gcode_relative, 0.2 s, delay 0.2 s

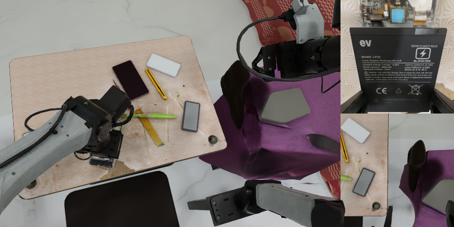R 279 -354 321, 49 -1 -87, 2 -100 2, 98. L 237 57 49, -1 1 -100, -37 -93 -1, 62. Camera 62 1 728, 33 -21 -92, -25 -96 14

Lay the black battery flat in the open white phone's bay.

T2 G91 G1 X0.3 Y-0.6 Z-3.3 A-0.1 B0.0 C0.0 S51.7
